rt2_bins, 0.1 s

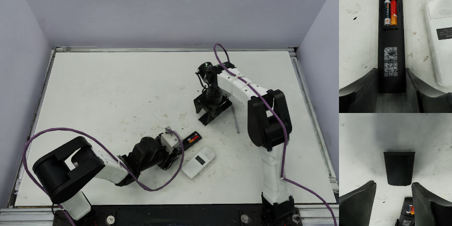R 387 -118 29, 6 -4 -100, -76 -65 -2, 51. L 235 11 19, 53 -71 -46, -80 -60 0, 40. Camera -153 26 947, 51 0 -86, -1 -100 0

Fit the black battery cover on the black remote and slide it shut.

0 128 128 128 128 128 129 108 128 128 128 128 128 128 199
